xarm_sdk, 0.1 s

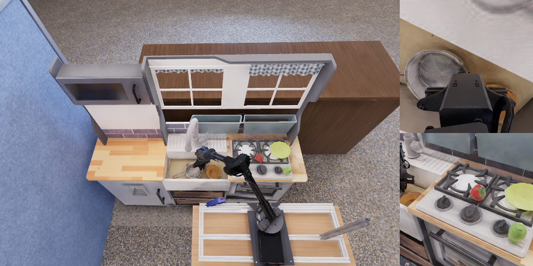R 287 294 -73, -10 5 -99, 44 -89 -9, 7. Camera -212 242 1057, 53 5 -84, 4 -100 -3
arm.set_servo_cartesian([287.3, 293.6, -73.0, -175.0, 3.9, 26.7])
arm.set_gripper_position(110)

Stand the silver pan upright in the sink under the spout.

arm.set_servo_cartesian([288.1, 296.5, -79.3, -174.3, 3.5, 26.9])
arm.set_gripper_position(0)
